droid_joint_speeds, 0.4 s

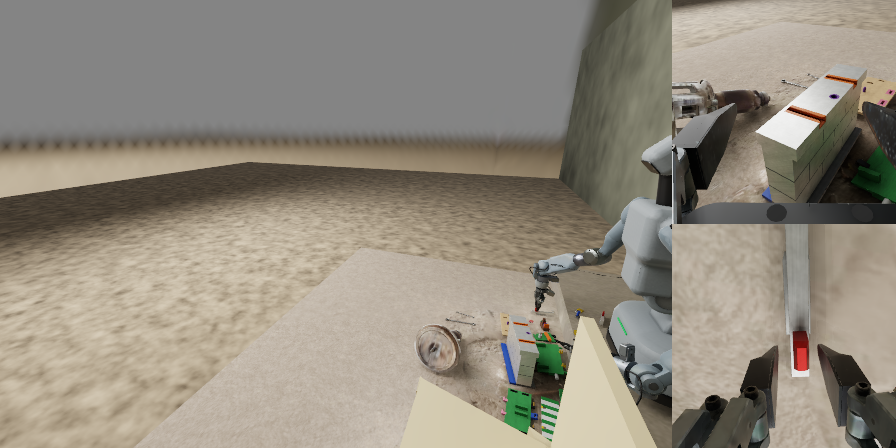R joints -40 68 75 27 104 22 54, 316 -573 45, 0 0 -100, -26 97 -1, 28. L joints 103 -46 -32 -81 -37 -43 46, 289 285 341, 69 -71 -16, -72 -69 -6, 81. Camera 602 1836 1219, 44 -86 -28, -89 -45 0

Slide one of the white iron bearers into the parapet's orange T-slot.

[0.08, -0.06, 0.01, -0.23, 0.01, -0.04, -0.14, 0.72, 0.00, 0.00, 0.00, 0.00, 0.00, 0.00, 0.00, 0.21]
